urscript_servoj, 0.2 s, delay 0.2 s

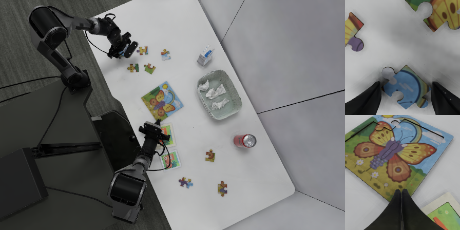R joints 48 115 -28 1 -44 -3, 254 -22 16, 53 60 -60, 75 -66 0, 0. L joints 19 98 -37 -1 34 79, 232 368 13, 0 -1 -100, -89 -46 1, 56. Camera 275 -124 1032, 5 10 -99, 91 -40 1
servoj([0.8390, 1.9990, -0.4927, 0.0171, -0.7639, -0.0481]) # right
rq_move(255) # right
servoj([0.3240, 1.7087, -0.6465, -0.0180, 0.5852, 1.3707]) # left
rq_move(111) # left

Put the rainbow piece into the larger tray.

servoj([0.1995, 1.5808, -0.6681, -0.0229, 0.6497, 1.0647]) # left
rq_move(118) # left
